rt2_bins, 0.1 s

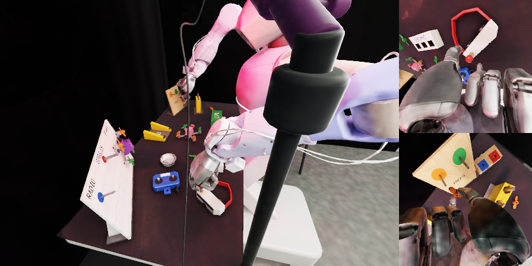R 529 -298 158, 67 -37 -64, -24 -93 30, 14, tips -47 -78 196, -45 -99 196, -28 -75 101, -8 -76 93, 11 -84 84. L 267 401 104, -25 -14 -96, 74 61 -28, 60, tips -55 61 198, -54 132 197, -28 79 96, -7 80 91, 13 87 82. Camera 236 816 597, 12 -82 -55, -99 -15 0

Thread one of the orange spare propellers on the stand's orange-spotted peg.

0 129 128 128 128 128 128 240 128 128 128 128 128 128 128 128 128 128 128 128 128 128 128 128 128 128 128 128 128 90 128 128 128 128 128 128 128 128 128 128 128 128 128 128 128
